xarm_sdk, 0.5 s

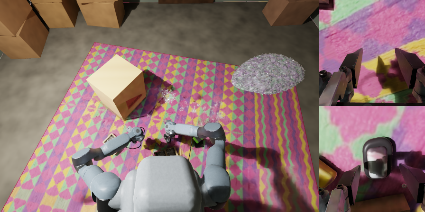R 390 -93 32, -5 -1 -100, 9 -100 1, 56. L 367 191 106, 9 10 -99, 77 -64 0, 44. Camera 48 20 1440, 44 -2 -90, -3 -100 1
right.set_servo_cartesian([389.8, -93.4, 32.2, 179.6, 3.0, 5.0])
right.set_gripper_position(466)
left.set_servo_cartesian([367.5, 190.7, 106.2, -180.0, -7.7, 50.0])
left.set_gripper_position(369)

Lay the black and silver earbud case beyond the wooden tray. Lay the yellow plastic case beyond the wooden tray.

right.set_servo_cartesian([382.0, -109.4, 96.8, 180.0, 2.6, 5.0])
right.set_gripper_position(470)
left.set_servo_cartesian([367.4, 190.5, 105.8, -179.9, -7.6, 50.0])
left.set_gripper_position(374)
